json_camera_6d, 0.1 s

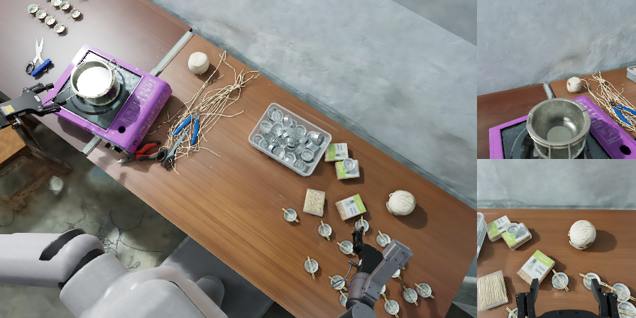R 361 215 856, 45 -49 75, 82 55 -13, 70. L -527 -184 922, 70 -46 54, 64 74 -20, 62. Camera 1034, 0 -27 -96
{"right": {"position": [0.361, 0.215, 0.856], "rotation": [0.347, -0.679, -0.647, 0.825, 0.550, -0.134], "gripper": 0.070}, "left": {"position": [-0.527, -0.184, 0.922], "rotation": [0.309, -0.487, -0.817, 0.644, 0.739, -0.197], "gripper": 0.062}}

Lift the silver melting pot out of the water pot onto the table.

{"right": {"position": [0.361, 0.215, 0.856], "rotation": [0.347, -0.679, -0.647, 0.825, 0.550, -0.134], "gripper": 0.070}, "left": {"position": [-0.516, -0.190, 0.936], "rotation": [0.256, -0.462, -0.849, 0.644, 0.736, -0.207], "gripper": 0.062}}
